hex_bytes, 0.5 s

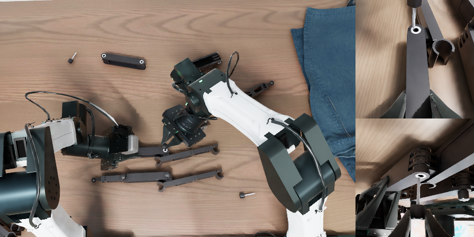R -46 826 230, -55 76 -35, 62 9 -78, 12. L -127 882 223, 81 59 3, 4 0 -100, 19. Camera 907, -2 94 34, 100 2 0

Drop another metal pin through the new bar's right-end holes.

88180088D7B37F884BE82800800800800800800E0B
